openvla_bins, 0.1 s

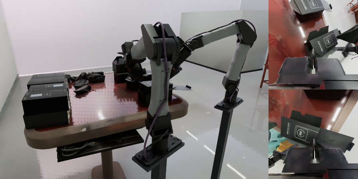R 204 -72 1126, -57 61 55, 68 -1 73, 0. L 34 -56 1046, 22 21 95, 92 -37 -13, 0. Camera 469, -1 -93 -36

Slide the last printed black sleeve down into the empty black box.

128 128 128 128 128 128 0 129 128 128 120 128 130 0
